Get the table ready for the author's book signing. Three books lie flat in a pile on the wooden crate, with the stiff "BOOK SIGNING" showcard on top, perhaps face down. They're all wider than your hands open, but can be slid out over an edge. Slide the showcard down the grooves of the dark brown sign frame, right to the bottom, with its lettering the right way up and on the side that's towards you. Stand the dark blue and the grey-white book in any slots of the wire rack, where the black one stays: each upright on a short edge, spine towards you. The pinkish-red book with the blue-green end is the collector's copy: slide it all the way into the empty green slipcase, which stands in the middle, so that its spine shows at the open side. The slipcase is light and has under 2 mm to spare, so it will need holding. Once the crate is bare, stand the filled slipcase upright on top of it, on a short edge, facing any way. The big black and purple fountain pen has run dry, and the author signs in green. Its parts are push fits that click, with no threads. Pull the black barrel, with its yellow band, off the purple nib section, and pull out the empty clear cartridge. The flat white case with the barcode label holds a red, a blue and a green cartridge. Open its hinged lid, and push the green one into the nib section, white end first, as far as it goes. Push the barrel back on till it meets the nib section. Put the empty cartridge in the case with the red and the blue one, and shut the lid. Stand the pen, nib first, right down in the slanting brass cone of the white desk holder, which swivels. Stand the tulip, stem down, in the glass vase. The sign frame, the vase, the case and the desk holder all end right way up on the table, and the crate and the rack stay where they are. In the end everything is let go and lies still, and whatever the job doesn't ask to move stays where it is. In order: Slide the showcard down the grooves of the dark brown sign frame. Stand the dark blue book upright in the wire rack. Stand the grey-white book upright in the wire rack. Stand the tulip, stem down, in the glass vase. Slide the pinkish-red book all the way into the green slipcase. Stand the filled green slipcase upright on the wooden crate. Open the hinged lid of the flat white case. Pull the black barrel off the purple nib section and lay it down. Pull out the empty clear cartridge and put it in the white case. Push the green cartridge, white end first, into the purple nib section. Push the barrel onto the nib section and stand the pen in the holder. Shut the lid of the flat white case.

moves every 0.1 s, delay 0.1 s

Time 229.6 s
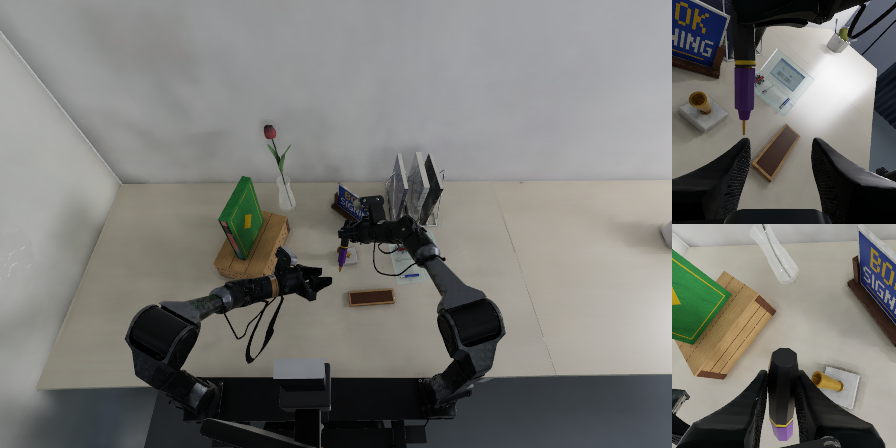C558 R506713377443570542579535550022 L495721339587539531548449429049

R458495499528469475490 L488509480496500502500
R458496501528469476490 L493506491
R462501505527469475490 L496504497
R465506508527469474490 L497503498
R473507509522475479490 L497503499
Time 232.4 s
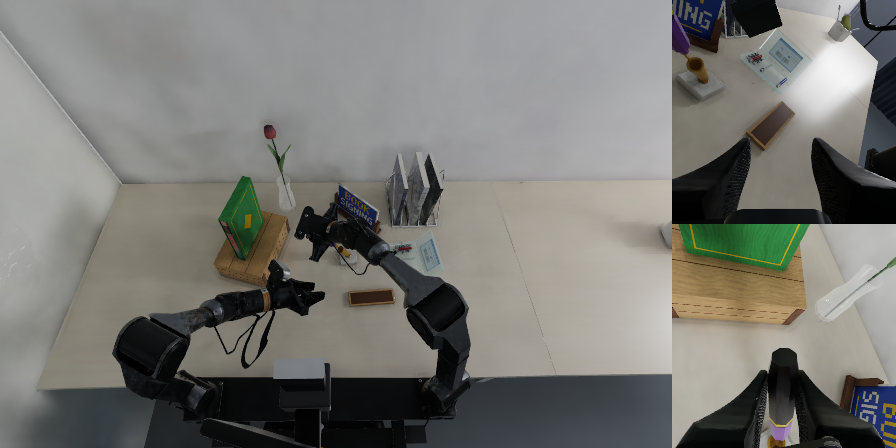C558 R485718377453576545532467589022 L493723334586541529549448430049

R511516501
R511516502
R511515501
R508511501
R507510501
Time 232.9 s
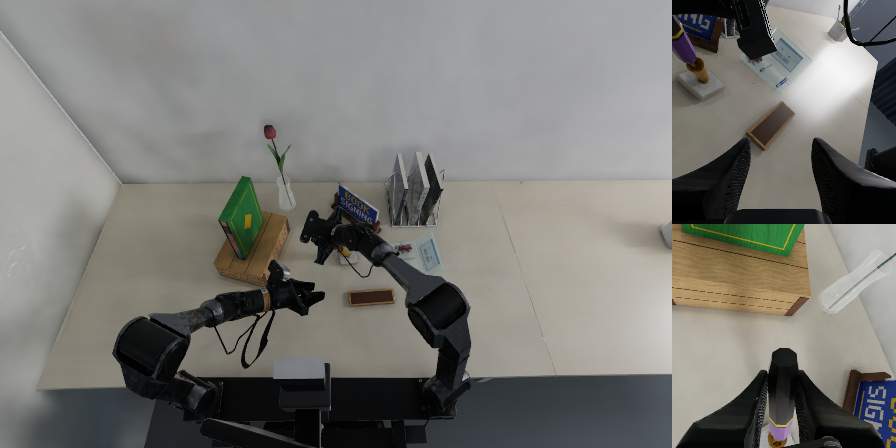C558 R488723378453576545532467589022 L493723334586541529549448430049

R507509501
R508510501
R508511501
R508511500
R507511500
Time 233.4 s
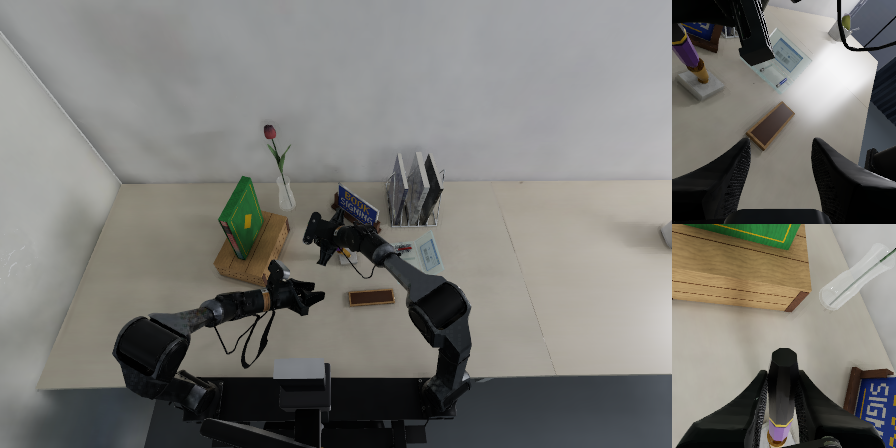C558 R489724378453576545532467589022 L493723334586541529549448430049

R507510500
R506509501
R505507501
R505506500
R504506500
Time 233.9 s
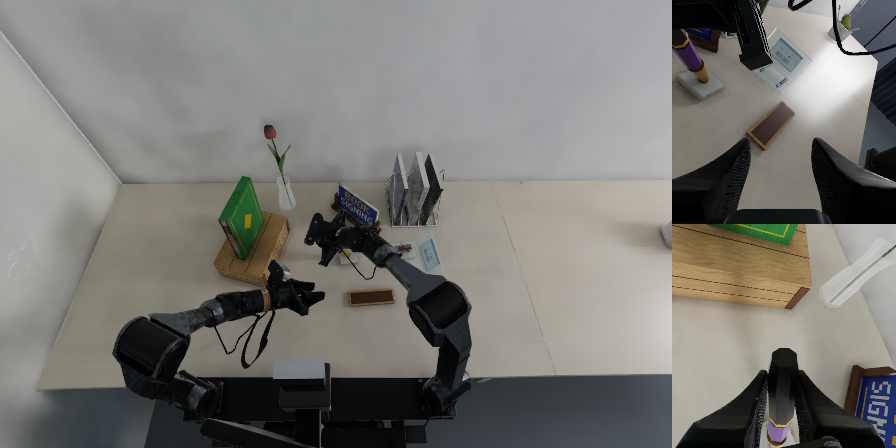C558 R490725378452575545532467589022 L493723334586541529549448430049

R504506500
R504506500
R504505499
R502503499
hold
hold
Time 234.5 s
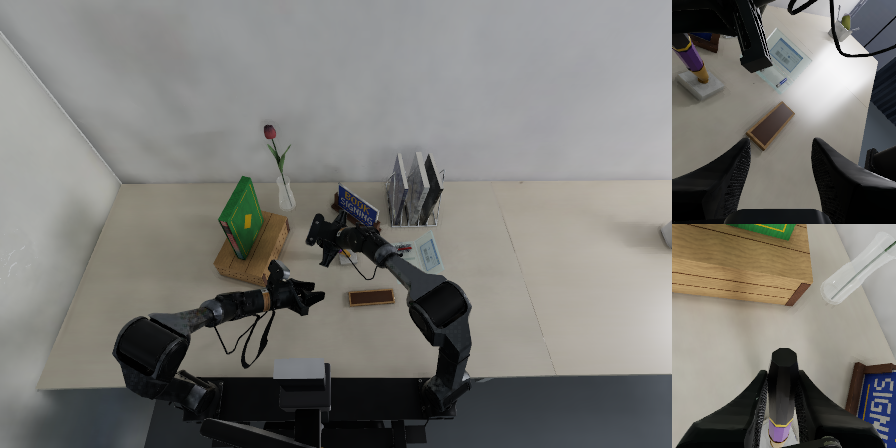C558 R491727378453576545532467589022 L493723334586541529549448430049

hold
hold
R501501500499501500519
R501501500499501500519
R501501500500500500515
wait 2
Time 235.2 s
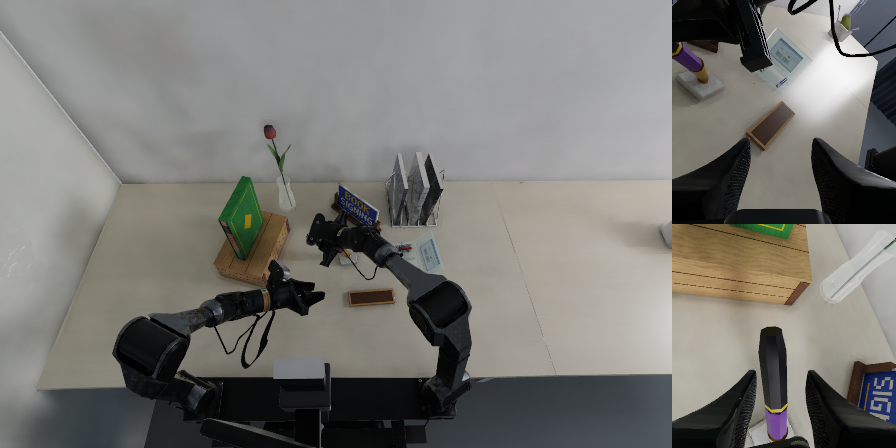C558 R491727378453576545532468589039 L493723334586541529549448430049

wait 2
R501497498
R502494497
R506488493
R509480490
R512475487
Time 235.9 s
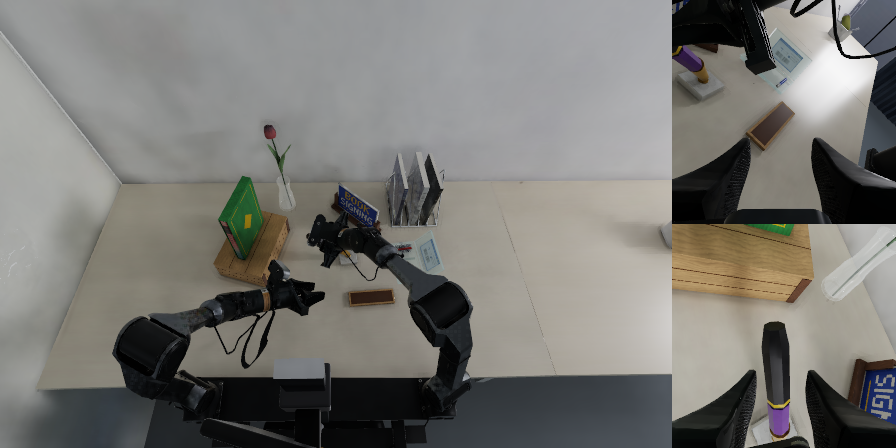C558 R493725377453576545533468589039 L493723334586541529549448430049

R513476485
R511481487
R509486489
R506491493
R504495495
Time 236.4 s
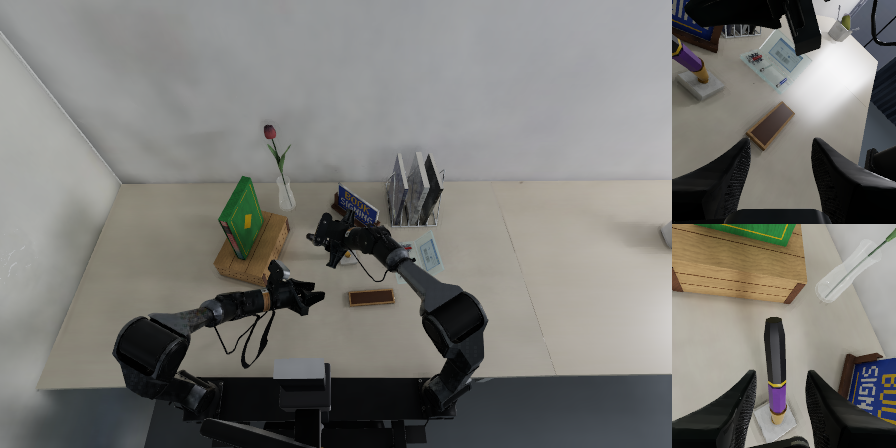C558 R496718374452575545533467589039 L493723334586541529549448430049

R503496496
R502497496
R502497496
R502497496
R501497497
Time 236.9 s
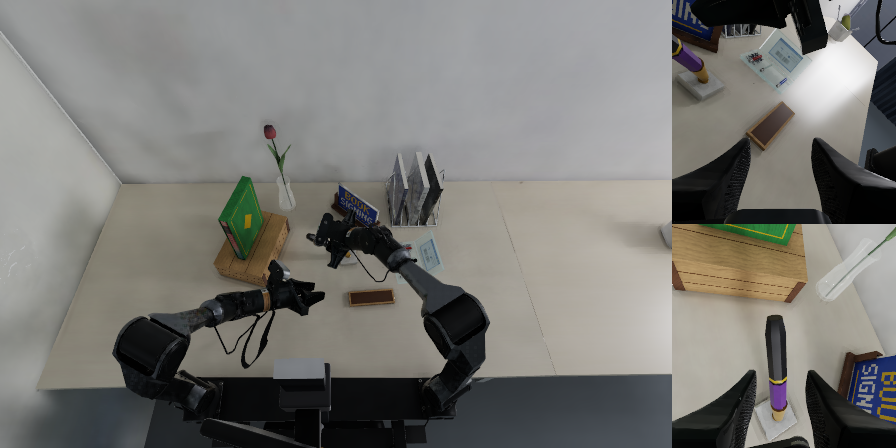C558 R496718373453576545532467589039 L493723334586541529549448430049

R501498499
hold
hold
hold
hold
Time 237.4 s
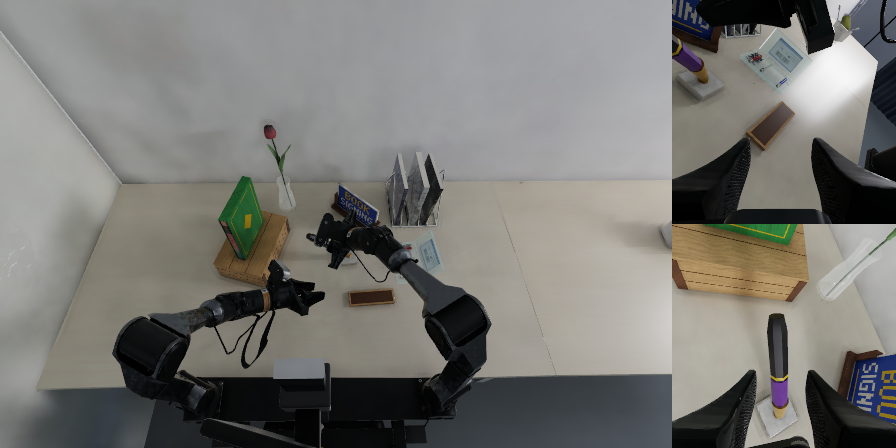C558 R497718373453576545532468589039 L493723334586541529549448430049

R509502504498503500500
R519505508495506500500
R539511516491512501500
R553515521488517501500
R563518522485520503500
R566520520484521505500
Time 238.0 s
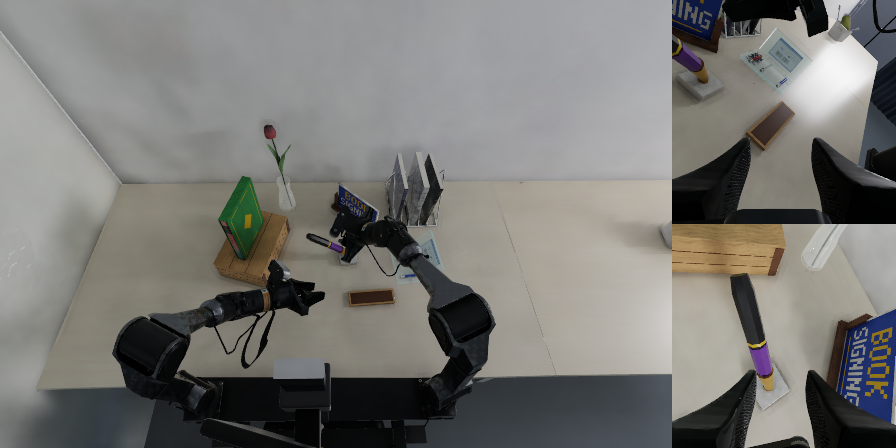C558 R514721379461581544547477585039 L493723334586541529549448430049

R567521515483521507500
R567519512483522508500
R567517507484522509500
R568516503484522510500
R568514499485523512500
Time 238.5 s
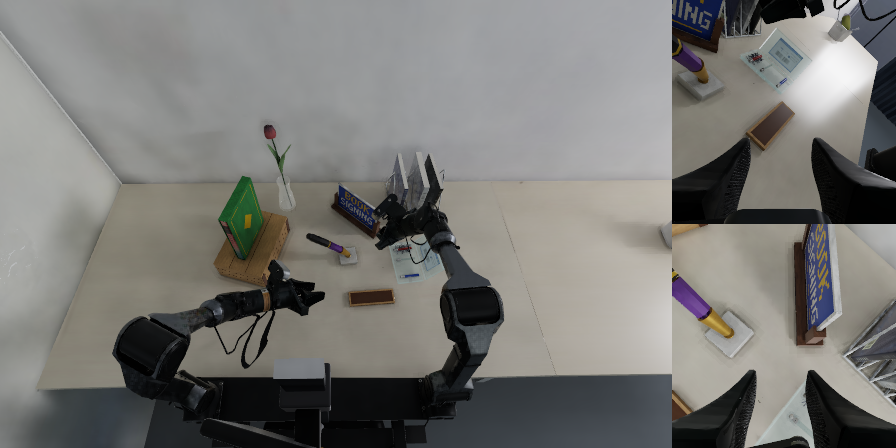C558 R544727384467587537573499568039 L493723334586541529549448430049

R568513496485523513500
R567511492486523515500
R567510489487523516500
R557518485486523520500
R548526485485524523500
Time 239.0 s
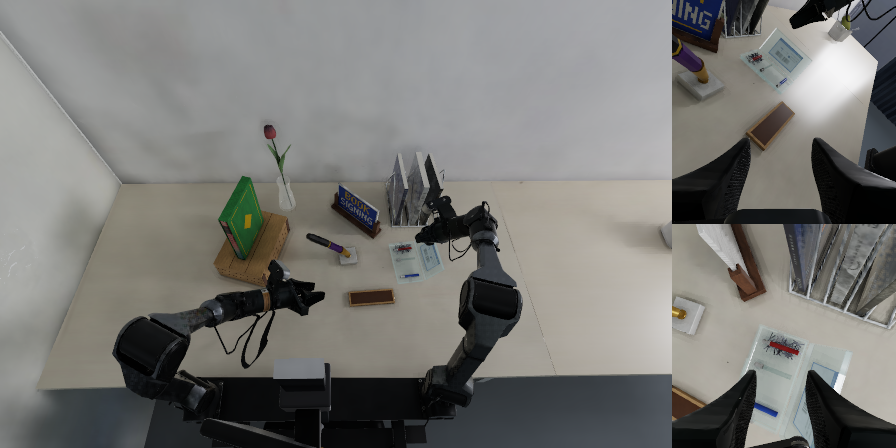C558 R575731382463587533590524537039 L493723334586541529549448430049

R529529488486520522500
R515528492488515520500
R504518497493508513500
R499509500496503508500
R497503502499501504500
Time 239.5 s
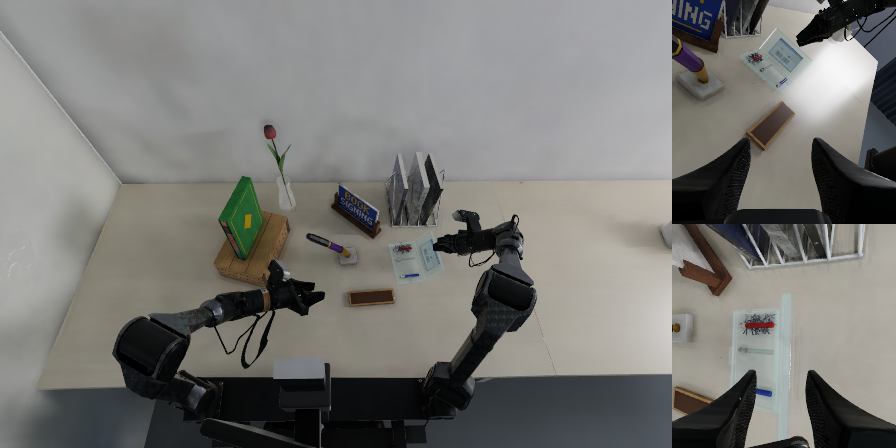C558 R584740378452583529588547512039 L493723334586541529549448430049

R497502502
R497502502
R497502502
R498502501
R498502501
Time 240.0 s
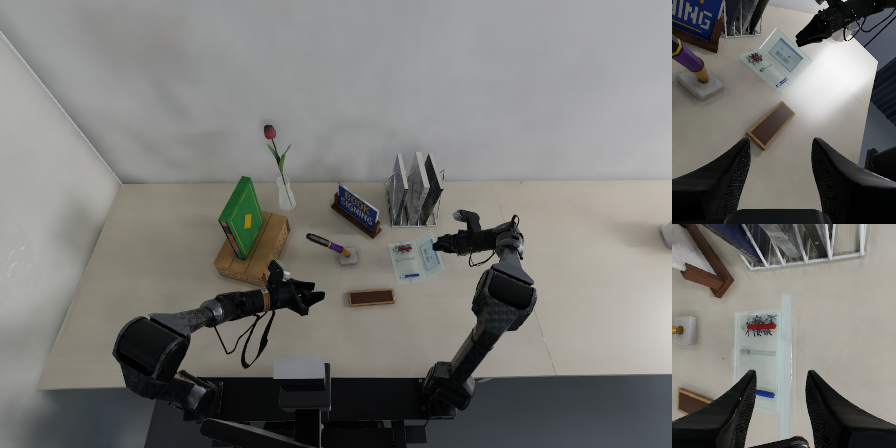C558 R583740378451582529587548512039 L493723334586541529549448430049

hold
hold
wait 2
R498502500
R497504501
R495509502
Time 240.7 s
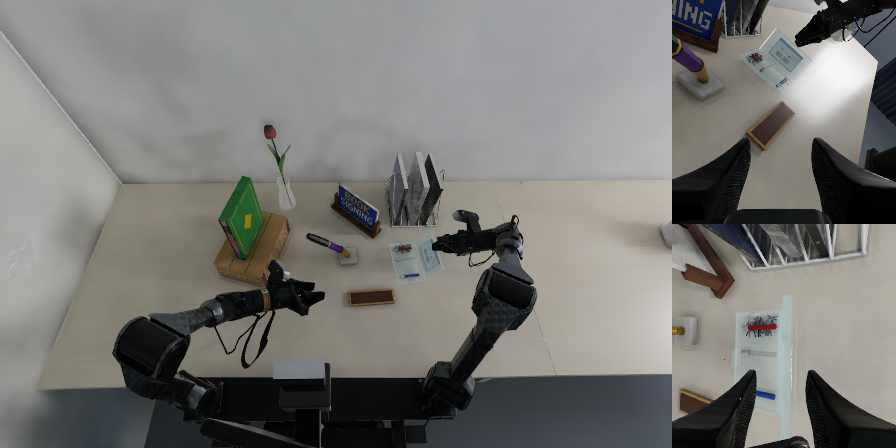C558 R583740379450582529586549512039 L493723334586541529549448430049

R493513502
R490512502
R487510501
R484503500500500495500
R483498499501500491500
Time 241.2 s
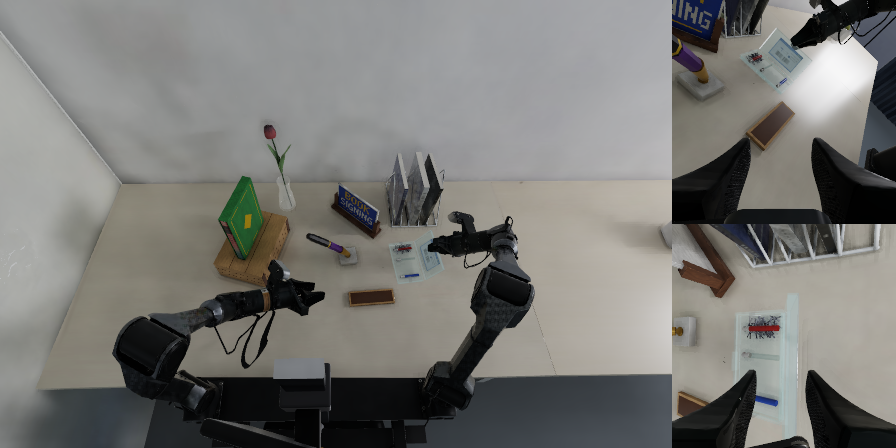C558 R579744379449582528586549512039 L493723334586541529549448430049

R484495499502501484500
R486494499503501479500
R488495498503502475500
R488496498503502474500
R489497499504502474500
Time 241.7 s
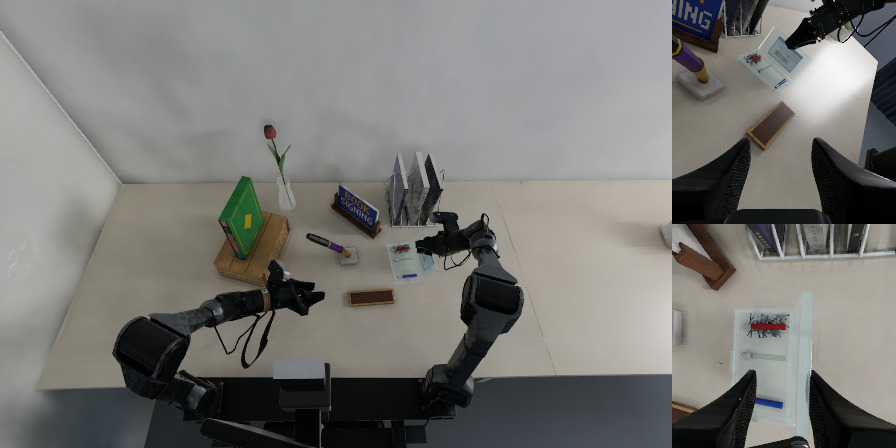C558 R571742378471591530596526514039 L493723334586541529549448430049

R489498499505502474500
R488499500505502474500
R487499500505501475500
R485499501506501475500
R484500501506501475500
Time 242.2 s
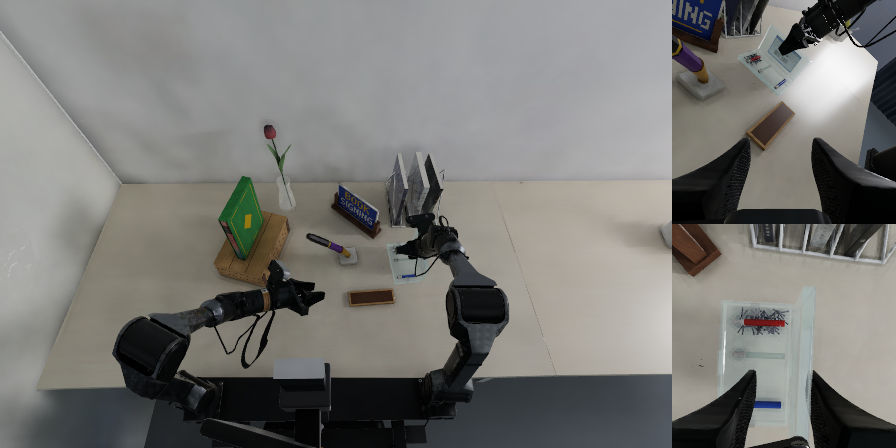C558 R565744376504595532598491515039 L493723334586541529549448430049

R483500501507501475500
R483502500507501475500
R484507498505501477500
R485512496503501479500
R487514495502501486500
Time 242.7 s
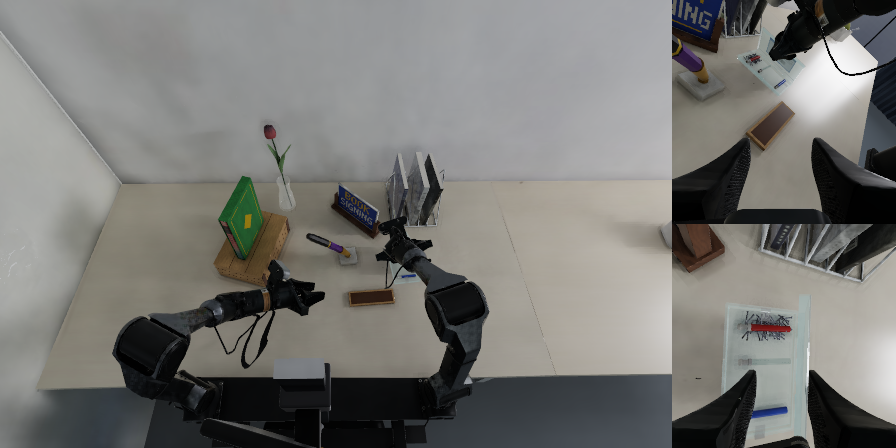C558 R557746376534586539590459513039 L493723334586541529549448430049

R488515496502501492500
R488513498501500504500
R489513498500500512500
R488512499499499519500
R486511500499498523500
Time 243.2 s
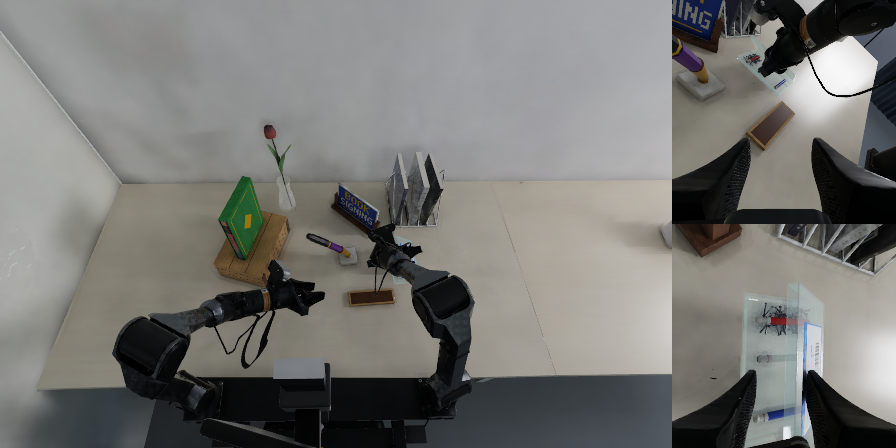C558 R553752374532587537591461512039 L493723334586541529549448430049

R488507501500498525500
R490503501500499526500
R492502502500499525500
R493501502501499525500
R494500503502499521500
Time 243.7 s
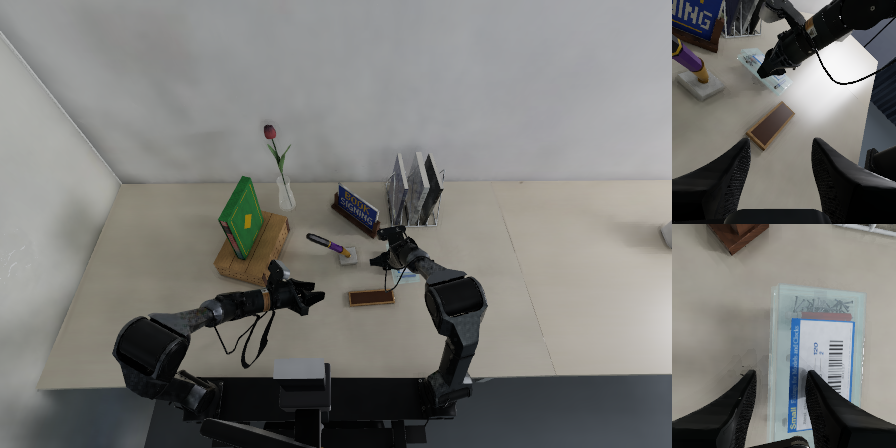C558 R550756373500595531599496513039 L493723334586541529549448430049

R495500503502499517500
R497501504503499511500
R499503503503499507500
R501505502502500504500
R503506501
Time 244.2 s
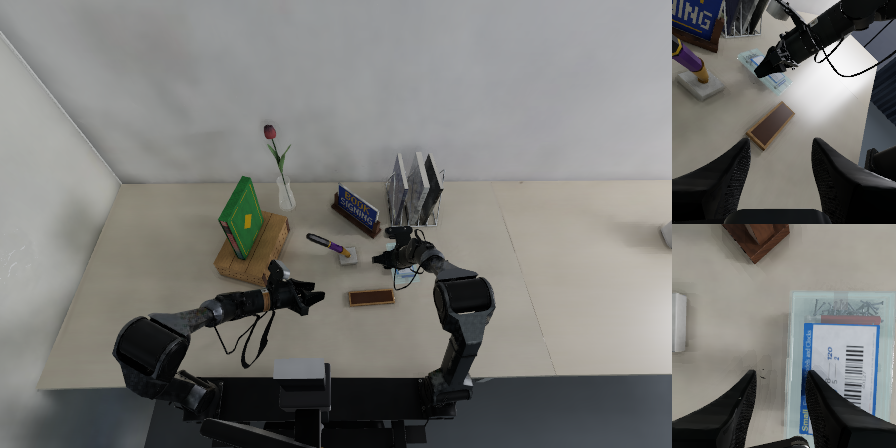C558 R547755374482593532598514515039 L493723334586541529549448430049

R504506500
R504506499
R504502498
R504498498
R504487498
R503477497
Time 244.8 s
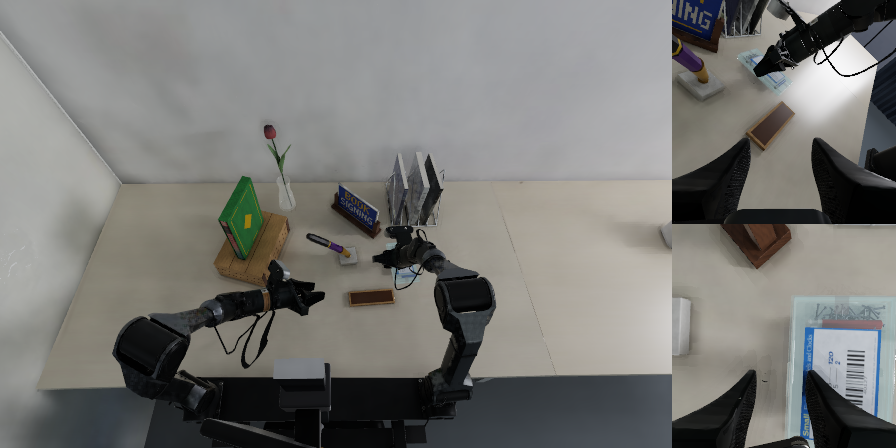C558 R547755374481593533598515514039 L493723334586541529549448430049

R503468498
R502461501
R502466503
R503473502
R503482502
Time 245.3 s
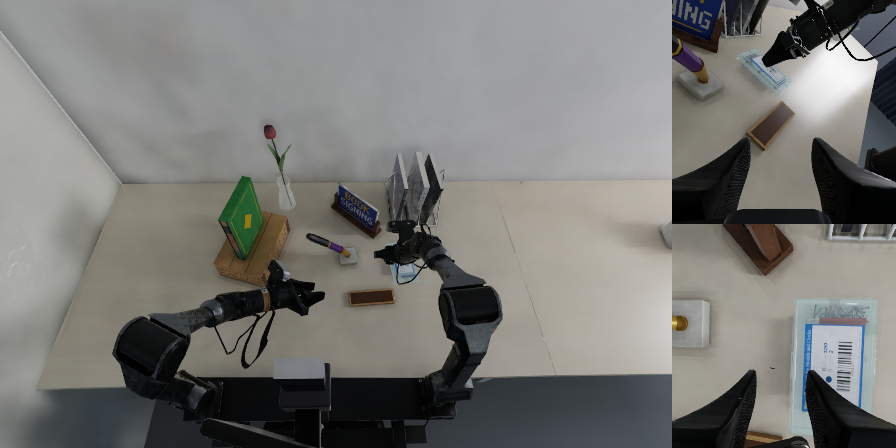C558 R547745373481593531598515513039 L493723334586541529549448430049

R503488502
R502491503
R502491503
R502491503
R502491503
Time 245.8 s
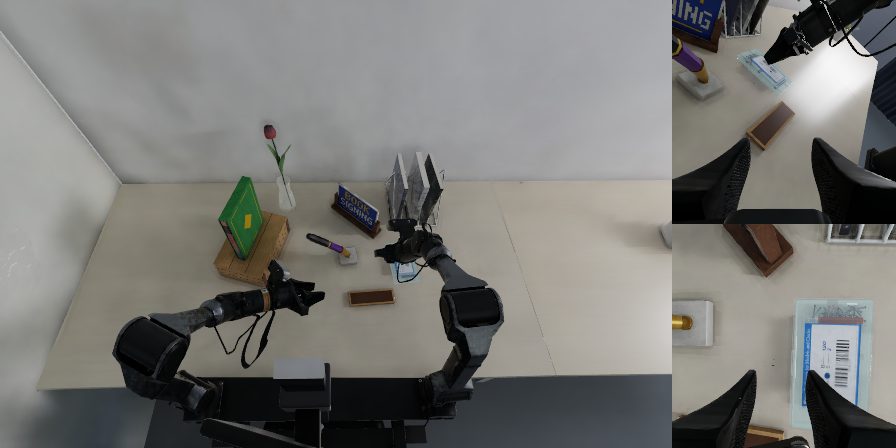C558 R547744373481593531598515513039 L493723334586541529549448430049

R502493502
R501496501
R501498501
hold
hold
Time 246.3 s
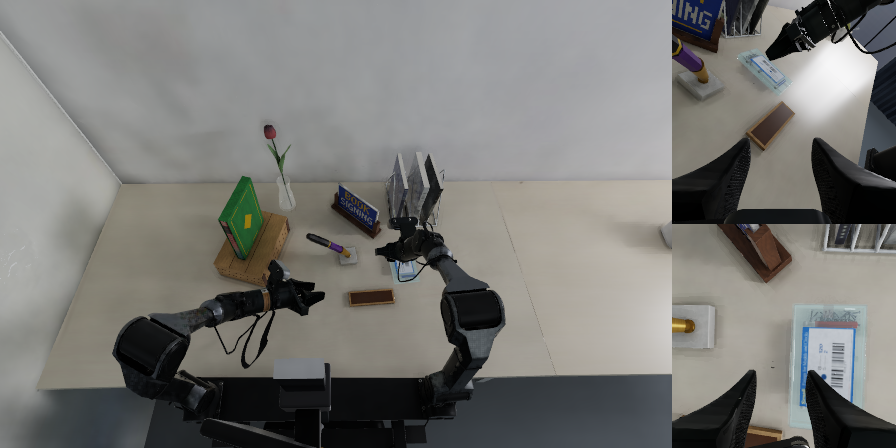C558 R548742374482593533598514514039 L493723334586541529549448430049

hold
hold
hold
hold
hold
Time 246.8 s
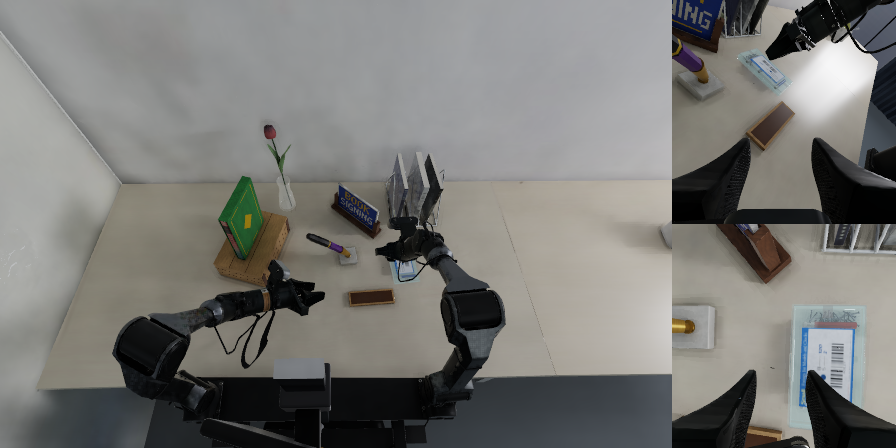C558 R548742374482593533598514514039 L493723334586541529549448430049

hold
hold
hold
hold
hold
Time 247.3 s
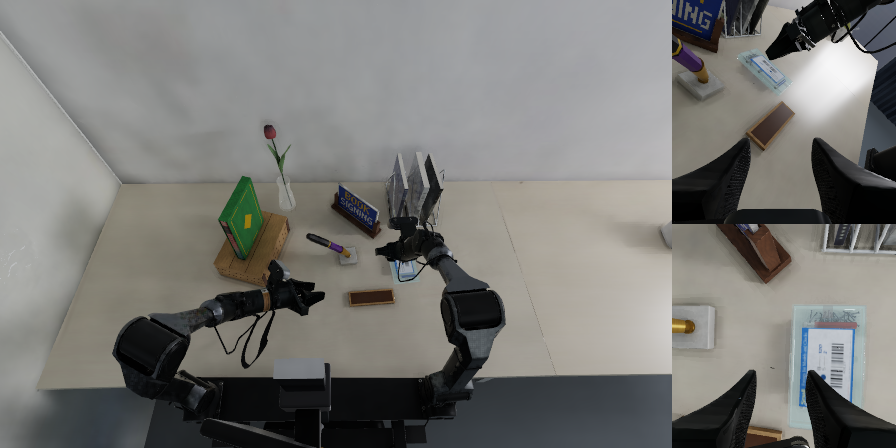C558 R548742374482593533598514514039 L493723334586541529549448430049

done
